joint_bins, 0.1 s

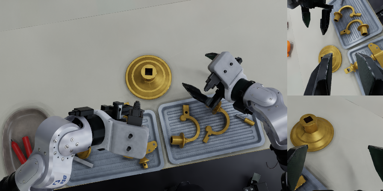R joints -30 -38 1 -18 27 57 27, 344 -110 82, 65 57 -51, 65 -76 -2, 82. L joints -62 65 -23 -32 -23 33 -68, 244 41 187, 13 -68 -72, -85 30 -44, 31. Camera 142 50 822, 22 -4 -97, -19 -98 0

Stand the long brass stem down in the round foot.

128 128 128 128 128 128 128 255 121 123 119 127 136 124 124 96
